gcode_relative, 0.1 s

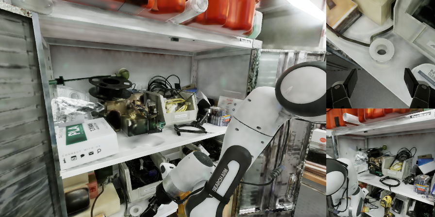R 667 254 -263, 45 41 -79, 67 -74 -1, 77. Camera 162 448 275, 86 -45 -22, -46 -89 1

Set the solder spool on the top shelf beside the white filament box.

G91 G1 X7.8 Y6.9 Z-7.1 A0.0 B0.0 C0.0 S77.4
